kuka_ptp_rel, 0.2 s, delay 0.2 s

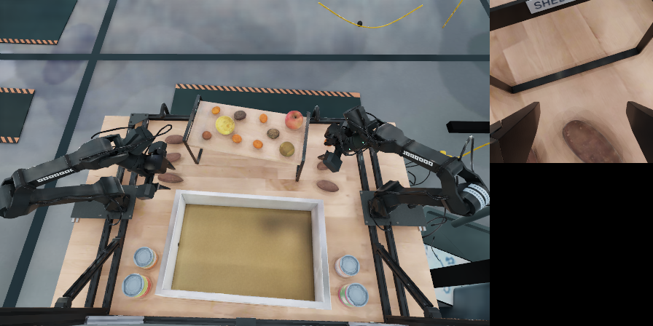R joints -55 63 37 -34 -18 -22, 184 -264 111, 21 53 -82, 89 -45 -6, 62. L joints 33 42 34 -51 20 33, 54 262 137, -2 -59 -81, 99 -10 4, 67. Camera -321 7 1013, 45 1 -89, 2 -100 0

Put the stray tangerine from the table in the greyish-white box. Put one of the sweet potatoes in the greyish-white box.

R: PTP_REL {A1 -2.12, A2 9.29, A3 7.28, A4 -4.84, A5 5.38, A6 -1.40}
R: GRIP(60.8)
L: PTP_REL {A1 3.15, A2 6.28, A3 -1.27, A4 1.65, A5 -2.82, A6 4.27}
L: GRIP(65.5)
